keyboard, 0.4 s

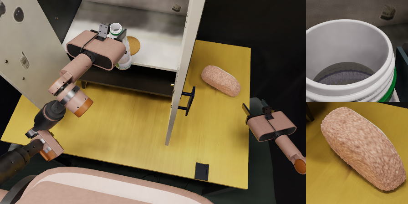R 412 872 386, -23 37 90, 97 1 24, 78. L -117 586 517, 37 34 87, 92 0 -39, 45. Camera 1132, 0 91 42, 100 0 0

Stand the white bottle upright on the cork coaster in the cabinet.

R> x1 L> d12 f8 w84 x17
